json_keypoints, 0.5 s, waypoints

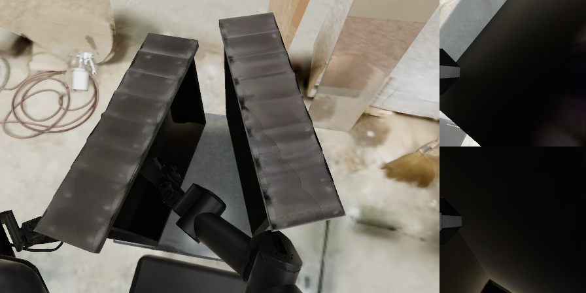R 432 122 49, 66 58 -48, 71 -69 15, 0. L 225 195 54, 35 -69 -63, -86 -50 6, 0. Camera 176 -171 872, 39 11 -92, 18 -98 -4
{"right": {"points": [352.9, 52.7, 105.7, 425.1, 129.2, 47.2, 439.3, 115.4, 50.1]}, "left": {"points": [182.1, 278.0, 129.1, 216.0, 189.8, 54.5, 233.2, 199.8, 53.2]}}

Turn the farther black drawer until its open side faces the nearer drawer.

{"right": {"points": [327.6, 34.3, 111.3, 402.7, 108.2, 53.1, 416.3, 93.9, 55.9]}, "left": {"points": [181.8, 277.2, 129.3, 215.6, 189.0, 54.5, 232.9, 199.0, 53.3]}}
